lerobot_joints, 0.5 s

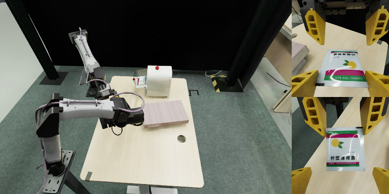R joints 23 107 86 -78 -44 -99, 246 -78 157, -38 60 -71, 87 49 -5, 93. L joints -54 74 30 18 4 1, 213 -8 154, 47 -77 -43, -85 -52 1, 68. Camera 444 -575 836, -5 69 -72, 100 6 0
{"right_j1.pos": 23.0, "right_j2.pos": 106.7, "right_j3.pos": 85.8, "right_j4.pos": -78.0, "right_j5.pos": -44.2, "right_j6.pos": -98.6, "right_grip.pos": 99, "left_j1.pos": -54.5, "left_j2.pos": 73.5, "left_j3.pos": 30.4, "left_j4.pos": 17.7, "left_j5.pos": 4.4, "left_j6.pos": 0.8, "left_grip.pos": 73}

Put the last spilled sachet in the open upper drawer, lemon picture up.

{"right_j1.pos": 16.9, "right_j2.pos": 102.7, "right_j3.pos": 88.4, "right_j4.pos": -82.2, "right_j5.pos": -43.3, "right_j6.pos": -97.6, "right_grip.pos": 100, "left_j1.pos": -51.3, "left_j2.pos": 61.1, "left_j3.pos": 27.8, "left_j4.pos": 7.8, "left_j5.pos": 2.5, "left_j6.pos": -0.2, "left_grip.pos": 69}
